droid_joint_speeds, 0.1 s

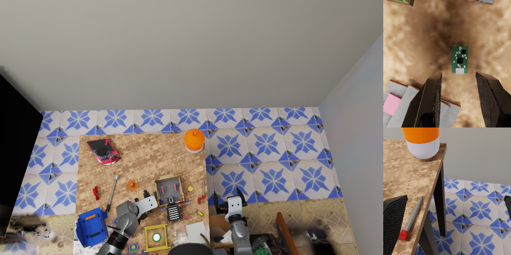R joints 7 -7 0 -37 8 38 6, 294 -142 123, 93 15 -33, 16 -99 -2, 82. L joints -23 47 -24 -8 19 49 -70, 243 180 19, 11 -24 -96, -92 -40 0, 27. Camera 73 13 1146, 44 -3 -90, -3 -100 2

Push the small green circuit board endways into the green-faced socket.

[0.00, 0.00, 0.00, 0.00, 0.00, 0.00, 0.00, 0.00, 0.02, -0.01, 0.00, 0.01, 0.00, -0.02, 0.02, 0.67]
